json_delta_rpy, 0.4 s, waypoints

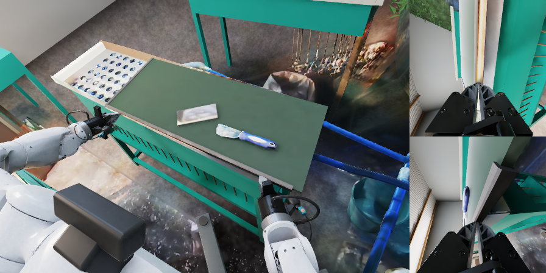R 384 -38 57, 76 58 -29, -23 -18 -96, 0. L 433 611 64, 93 -4 -38, -38 1 -93, 0. Camera 66 -187 744, 45 44 -78, 47 -85 -21

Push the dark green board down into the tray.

{"right": {"position": {"x": 0.2, "y": 0.1, "z": -0.5}, "rotation": {"roll": 0.0, "pitch": 0.1, "yaw": 0.0}}, "left": {"position": {"x": 10.6, "y": -1.2, "z": -1.5}, "rotation": {"roll": 0.0, "pitch": 0.0, "yaw": -0.1}}}
